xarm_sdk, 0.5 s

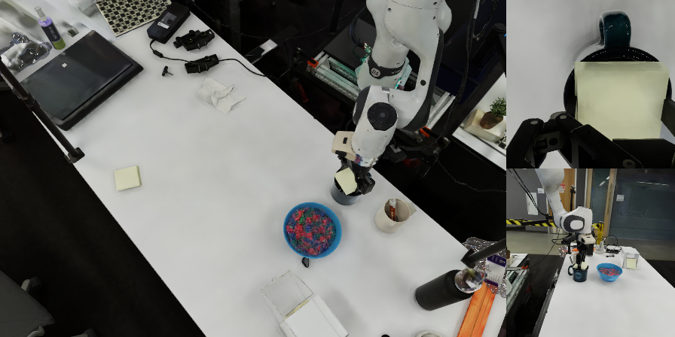R 415 161 98, 0 0 -100, 39 92 0, 80. Camera 1008 279 1188, -35 -30 -89, -66 75 0
arm.set_servo_cartesian([414.9, 161.4, 97.6, -180.0, -0.2, 157.2])
arm.set_gripper_position(771)

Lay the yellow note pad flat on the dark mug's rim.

arm.set_servo_cartesian([415.2, 163.5, 97.6, -179.9, -0.3, 157.5])
arm.set_gripper_position(618)
